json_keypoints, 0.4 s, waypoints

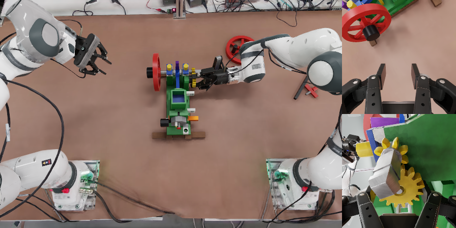R 437 -56 131, -19 98 5, -15 3 -99, 69. L 423 320 300, -1 -42 -91, -86 47 -21, 43. Camera -47 30 1042, 33 2 -94, -1 -100 -3
{"right": {"points": [459.7, -174.2, 124.5, 444.2, -57.6, 174.8, 430.8, -55.3, 87.1]}, "left": {"points": [423.6, 370.7, 409.1, 395.7, 335.0, 293.6, 449.9, 305.2, 307.0]}}

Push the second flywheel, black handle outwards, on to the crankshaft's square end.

{"right": {"points": [460.2, -168.1, 124.8, 445.0, -51.7, 182.9, 429.9, -49.2, 79.1]}, "left": {"points": [423.1, 370.2, 409.5, 395.6, 335.2, 293.7, 449.5, 305.3, 307.1]}}
